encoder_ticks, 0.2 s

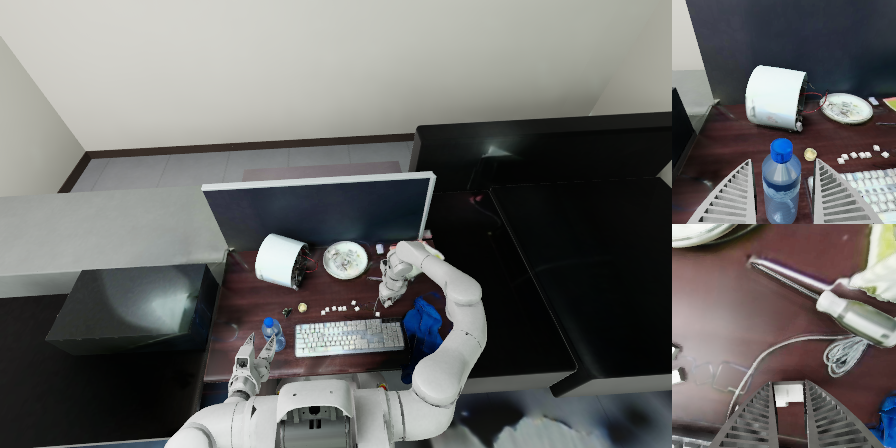R joints 4 -44 -97 -69 116 -62 -28, 531 -268 33, 7 2 -100, 22 -98 0, 30. L joints 152 20 -6 -171 -16 28 15, 311 203 256, 86 -8 -50, -9 -100 0, 60. Camera -127 -43 1339, 65 -2 -76, -5 -100 -3
2093,1543,948,1261,3364,1344,1726,30,3774,2274,1978,106,1860,2363,2222,60

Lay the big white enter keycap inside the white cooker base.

2107,1567,955,1278,3352,1353,1736,25,3774,2274,1978,106,1860,2363,2222,62
